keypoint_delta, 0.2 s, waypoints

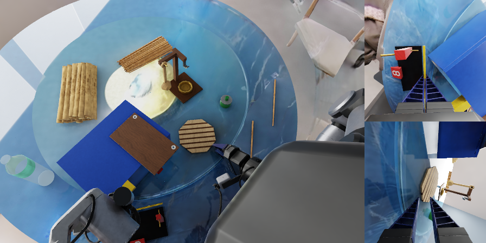R 123 797 299, -62 55 56, -41 -84 37, 29. L -187 762 74, -17 98 12, -22 -16 96, 5. Camera 825, 0 89 46, 100 0 0

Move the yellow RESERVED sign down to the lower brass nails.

R501500500496496501500504497 L500523495499498501497498511
